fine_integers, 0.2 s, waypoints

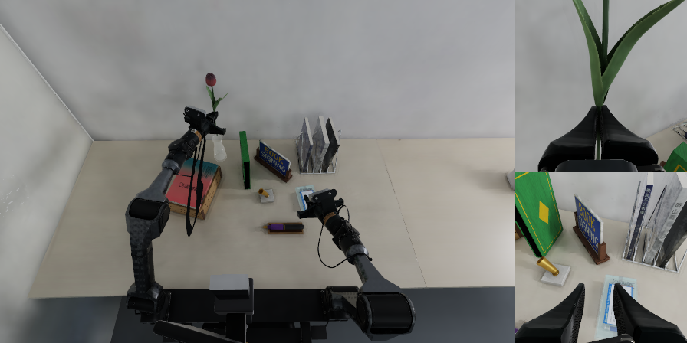R 327 -236 178, 82 26 -50, 30 -95 0, 29. L 633 121 282, 89 -42 -18, -42 -91 1, 3. Camera -100 -24 1043, 53 -2 -85, -2 -100 1
32668,-23563,17786,-25634,-3941,-14766,2933,63336,12086,28160,21606,-4693,18011,339

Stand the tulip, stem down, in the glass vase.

32660,-23562,17774,-25641,-3940,-14752,3008,63552,12523,25106,21791,-4641,17926,0
